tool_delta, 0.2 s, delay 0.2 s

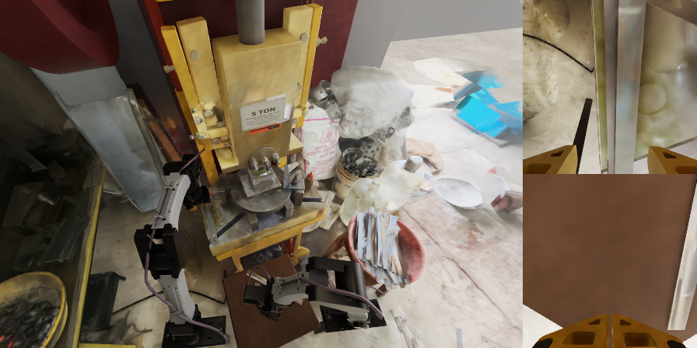R 23 956 127, 1 100 0, 45 0 89, 0. L -265 724 449, 0 100 8, 94 -3 33, 38. Camera 1603, -2 77 64, 100 3 0

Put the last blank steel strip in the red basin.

R500515505500503500541 L500500500500500500500
